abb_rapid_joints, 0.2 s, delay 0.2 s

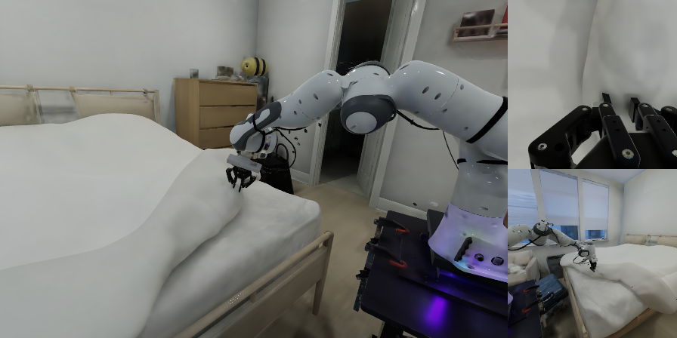R joints 27 67 -40 -76 59 135 34, 776 -6 122, 21 9 -97, 89 38 23, 24. Camera 200 809 561, 49 -81 -32, -85 -53 6
MoveAbsJ [26.9,67.1,-39.6,-75.7,59.5,134.8,33.7], vmax, fine, tool0;
g_MoveTo 23.7;

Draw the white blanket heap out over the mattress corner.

MoveAbsJ [26.8,68.1,-42.9,-70.0,53.9,125.9,39.5], vmax, fine, tool0;
g_MoveTo 13.5;
